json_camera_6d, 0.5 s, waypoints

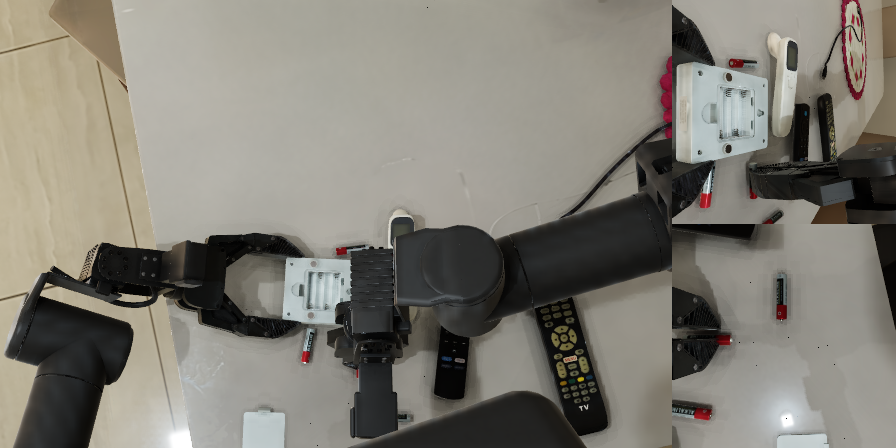R 31 169 1047, 0 38 92, -100 -1 1, 9. L -46 85 1067, 90 14 40, -5 97 -22, 81. Camera 1074, 0 -22 -98
{"right": {"position": [0.031, 0.169, 1.047], "rotation": [-0.009, 0.923, -0.385, -1.000, -0.008, 0.005], "gripper": 0.009}, "left": {"position": [-0.046, 0.085, 1.067], "rotation": [0.424, -0.178, -0.888, -0.054, 0.974, -0.221], "gripper": 0.081}}

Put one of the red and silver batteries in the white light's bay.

{"right": {"position": [0.024, 0.155, 1.021], "rotation": [-0.007, 0.923, -0.384, -1.000, -0.006, 0.004], "gripper": 0.000}, "left": {"position": [-0.047, 0.083, 1.064], "rotation": [0.428, -0.167, -0.888, -0.061, 0.975, -0.213], "gripper": 0.041}}
